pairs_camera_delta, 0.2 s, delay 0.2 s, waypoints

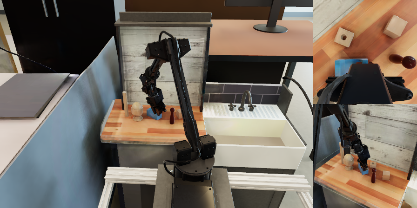R 7 30 953, 22 71 67, 72 35 -60, 11. Camera 569, 0 -85 -53

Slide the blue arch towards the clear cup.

position x=+2 y=+0 z=-7 rotation rx=+0.3 ry=+0.1 rz=+0.2 grip=-6
